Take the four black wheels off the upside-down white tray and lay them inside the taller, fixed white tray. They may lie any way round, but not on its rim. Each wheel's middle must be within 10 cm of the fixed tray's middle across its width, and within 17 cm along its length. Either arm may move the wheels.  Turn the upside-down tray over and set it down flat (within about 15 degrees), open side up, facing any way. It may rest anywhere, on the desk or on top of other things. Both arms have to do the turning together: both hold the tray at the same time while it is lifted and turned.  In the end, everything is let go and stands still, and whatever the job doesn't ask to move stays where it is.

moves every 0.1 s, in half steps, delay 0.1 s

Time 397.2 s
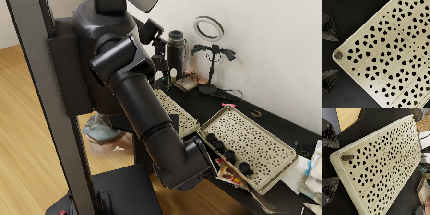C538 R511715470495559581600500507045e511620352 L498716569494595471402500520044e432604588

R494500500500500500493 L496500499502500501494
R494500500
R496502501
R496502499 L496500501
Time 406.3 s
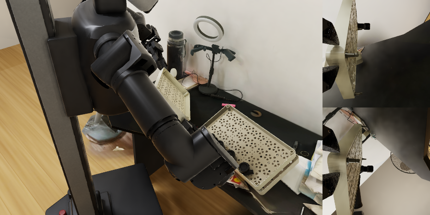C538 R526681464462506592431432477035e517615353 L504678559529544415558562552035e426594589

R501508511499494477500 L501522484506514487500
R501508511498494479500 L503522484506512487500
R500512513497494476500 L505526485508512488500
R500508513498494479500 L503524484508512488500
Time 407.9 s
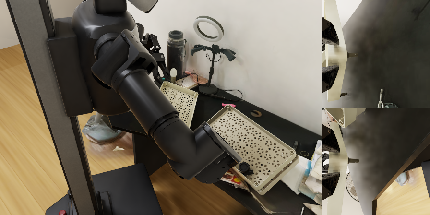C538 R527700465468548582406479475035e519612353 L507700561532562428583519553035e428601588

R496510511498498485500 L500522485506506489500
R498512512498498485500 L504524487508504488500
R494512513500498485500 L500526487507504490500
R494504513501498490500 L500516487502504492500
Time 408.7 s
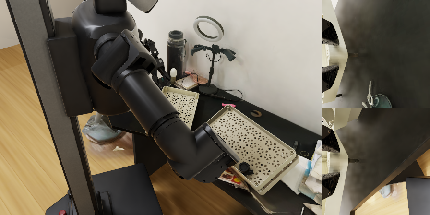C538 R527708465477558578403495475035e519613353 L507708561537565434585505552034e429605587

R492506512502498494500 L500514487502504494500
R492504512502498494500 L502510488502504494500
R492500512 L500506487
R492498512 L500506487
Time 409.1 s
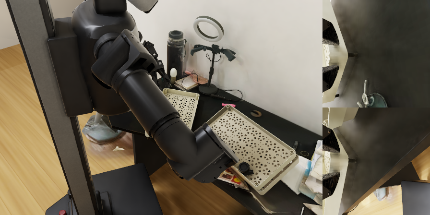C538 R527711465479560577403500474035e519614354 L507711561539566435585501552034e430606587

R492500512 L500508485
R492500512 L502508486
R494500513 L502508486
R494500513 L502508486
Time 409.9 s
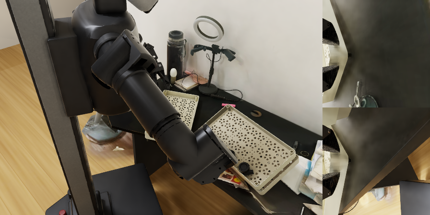C538 R527714465479561577403500474035e519616355 L507714561539566435585501552034e431608586

R494498513 L502506486
R494498513 L500508485
R494498511 L500508485
R494498513 L498508485
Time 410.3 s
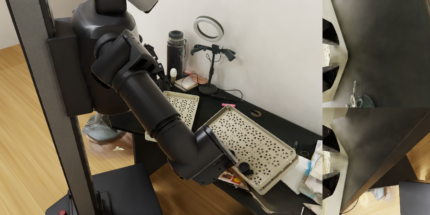C538 R527716465479560577403500474035e519616356 L508715561539566436585500552034e432610586

R494498511 L498504485
R493496510 L498500485
R493496508 L497500482
R493496508 L497502482
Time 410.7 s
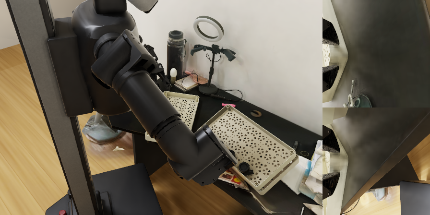C538 R527716465479560577403500474035e519617356 L508716561539566436585500552034e432610586

R493496508 L497502482
R493496508 L497500482
R493496508 L497500482
R493496508 L497500482
R493496508 L497500482
R493496508 L499500483
R493496508 L499500483
R493496508 L497500482
R493496508 L497500482
R494496506 L498500485
R494496505 L498500487
R496498501502500501510 L497500491498504499511
R497498497502500501510 L495498494498504499511
R499494491502500501516 L493494502498502499516
R500492485502500501511 L494490511501500498510
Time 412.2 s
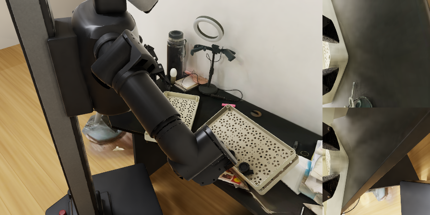C538 R527715465479559578403500474043e519617356 L507715560538565434586501551044e432610586

R502486482500500500513 L492484518502500501512
R503478482500500500508 L491478520502500501508
R505478483500500500505 L495474517501500498505
R507478483500500500507 L495474517501500498507
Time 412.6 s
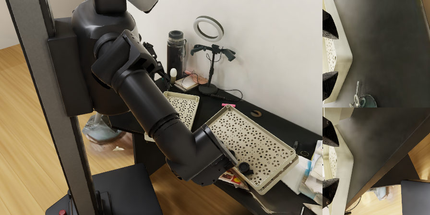C538 R527712463479559578404500474056e518614353 L506712563538565434586501551056e431608586

R507476483500502500506 L495472517501500498506
R507474483500502500505 L497472518
R507476483500500500507 L495472517502498501507
R507474483500500500506 L495472517502500501505
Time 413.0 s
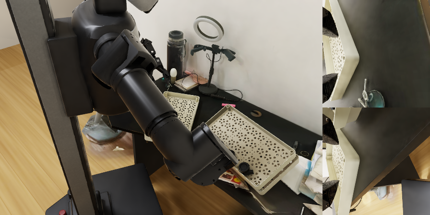C538 R528708460479559578403500474062e517610350 L504707565538565434586501551063e429605587

R509474484 L496470520
R507478485 L497474516
R506482487 L498478514
R505490491 L499488510
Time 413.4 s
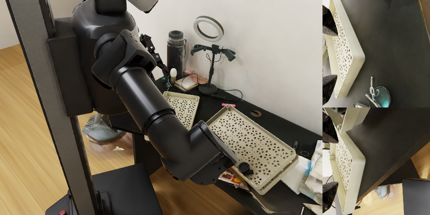C538 R528703457479559578403499474067e515607348 L503702567538565434586501550067e427601588

R506496495 L501494509
R503498497 L501498504
R503500497 L501498504
L500498506
L502498507
L502498507
L502498507
L500498506
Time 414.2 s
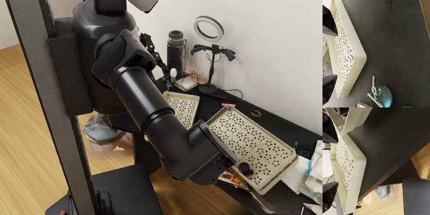C538 R529702456479559578403500474067e515606347 L503702567538565434586501550067e426600588

L500498506
L500500506
L501500504
hold
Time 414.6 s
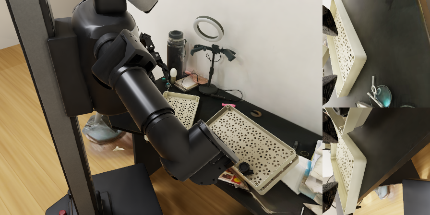C538 R529702456479559578403500474067e515606347 L503702568538565434586501550067e426600588

hold
hold
hold
hold
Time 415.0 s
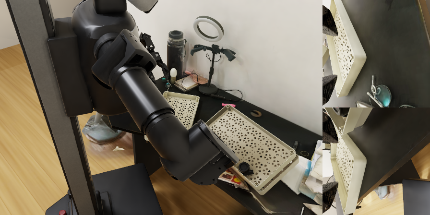C538 R529702456479559578403500474067e515606347 L503702568538565434586501550067e426600588

hold
hold
hold
hold
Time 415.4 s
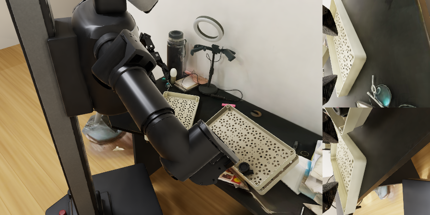C538 R529702456479559578403500474067e515606347 L503702568538565434586500550067e426600588

hold
hold
hold
hold
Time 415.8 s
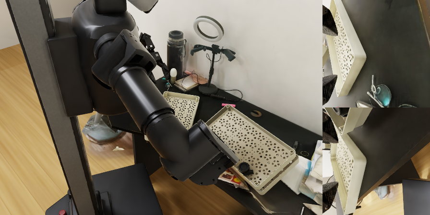C538 R529702456479559578403500474067e515606347 L503702568538565434586500550067e426600588

done
